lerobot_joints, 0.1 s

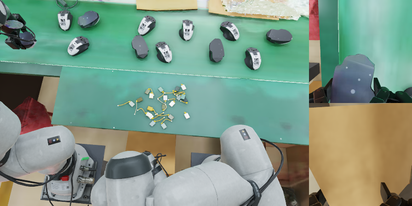R joints 110 61 -14 -136 -27 180 49, 23 -4 -230, 26 -21 -94, 94 -17 30, 89. L joints 23 18 6 -123 -4 142 -60, 505 584 112, 2 0 -100, 100 3 2, 73. Camera -28 -47 975, 31 2 -95, 8 -100 0
{"right_j1.pos": 110.3, "right_j2.pos": 60.7, "right_j3.pos": -14.5, "right_j4.pos": -136.2, "right_j5.pos": -26.5, "right_j6.pos": 180.4, "right_j7.pos": 48.8, "right_grip.pos": 100, "left_j1.pos": 23.2, "left_j2.pos": 18.2, "left_j3.pos": 6.1, "left_j4.pos": -122.6, "left_j5.pos": -4.4, "left_j6.pos": 141.7, "left_j7.pos": -60.0, "left_grip.pos": 82}

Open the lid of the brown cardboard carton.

{"right_j1.pos": 109.5, "right_j2.pos": 53.4, "right_j3.pos": -15.0, "right_j4.pos": -139.8, "right_j5.pos": -27.5, "right_j6.pos": 173.1, "right_j7.pos": 46.1, "right_grip.pos": 100, "left_j1.pos": 22.4, "left_j2.pos": 13.3, "left_j3.pos": 6.8, "left_j4.pos": -126.9, "left_j5.pos": -2.4, "left_j6.pos": 139.8, "left_j7.pos": -61.3, "left_grip.pos": 50}
